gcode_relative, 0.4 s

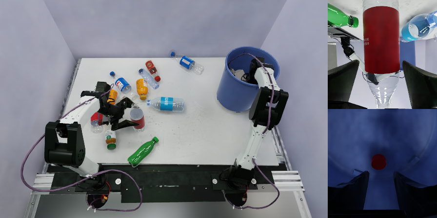R 426 -431 44, 16 7 -98, 55 -84 3, 49. L 270 141 136, 4 -67 -74, 100 2 3, 85. Camera -174 15 951, 51 0 -86, -1 -100 0

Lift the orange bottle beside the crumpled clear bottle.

T1 G91 G1 X12.0 Y6.6 Z88.0 A3.1 B-10.1 C-8.9 S49.4
T2 G91 G1 X0.6 Y7.2 Z4.9 A0.0 B0.0 C0.0 S86.0
